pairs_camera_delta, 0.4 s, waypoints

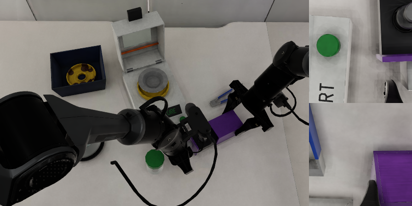R 204 48 745, -42 62 67, 45 78 -43, 52. L 66 117 720, 29 34 90, 43 79 -44, 31. Camera 713, 0 -49 -87

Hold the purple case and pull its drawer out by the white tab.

R: position x=-2 y=+1 z=+0 rotation rx=+0.2 ry=+0.1 rz=+0.0 grip=+28 | L: position x=+1 y=-20 z=-27 rotation rx=+0.6 ry=+0.3 rz=-1.4 grip=+1
